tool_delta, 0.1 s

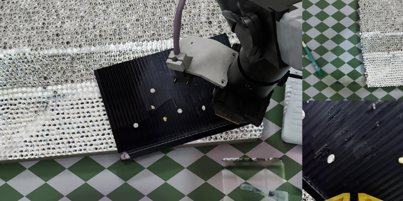R 100 673 268, -14 99 2, 39 4 92, 5. L -273 399 260, -2 89 46, 100 1 2, 94. Camera 718, -1 93 38, 100 1 0

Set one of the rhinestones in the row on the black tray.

R517503462497503493497 L500500500
